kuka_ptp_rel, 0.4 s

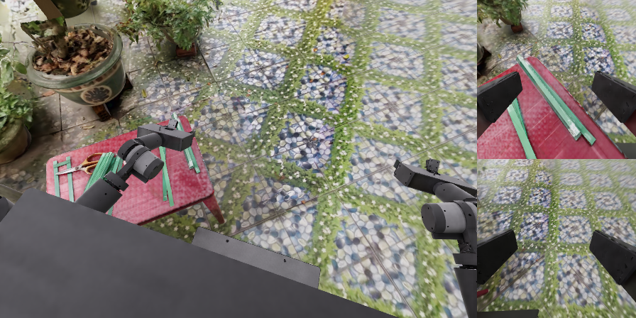R joints 111 -90 73 76 -11 -53 -156, 613 -402 183, 72 -3 -69, -3 -100 0, 86. L joints -77 -91 106 -101 21 45 -23, 554 392 131, 72 0 -70, 1 -100 0, 86. Torso joints 513. Base. Head 19 61. Camera 149 26 845, 44 15 -88, 31 -95 -1

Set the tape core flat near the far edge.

L: GRIP(80.8)
SET_head({pan 3.39, tilt 1.78})
